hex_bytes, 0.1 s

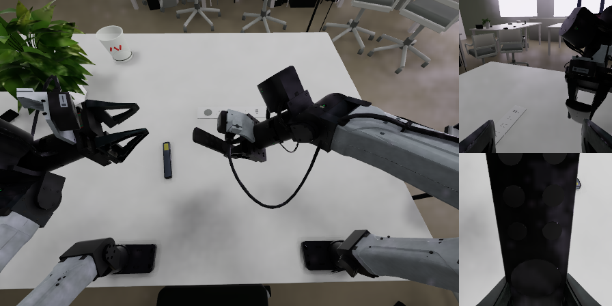R -2 390 202, -75 66 2, -1 -4 100, 35. L -184 269 202, 88 0 48, 48 2 -88, 64. Camera 567, 0 90 44, 100 0 0

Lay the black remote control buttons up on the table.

79D7CB88780666C802FFF800800800800800800588
